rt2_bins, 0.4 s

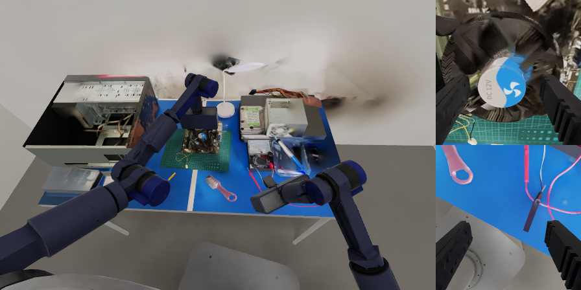R 401 -26 133, 28 24 -93, 65 -76 0, 50. L 635 283 63, 0 0 -100, 18 -98 0, 48. Base. Head 16 56. Camera 131 23 776, 54 20 -82, 27 -96 -6

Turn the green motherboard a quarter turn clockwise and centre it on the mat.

0 128 128 128 128 128 128 99 128 130 128 129 128 128 255 128 128 128 128 128
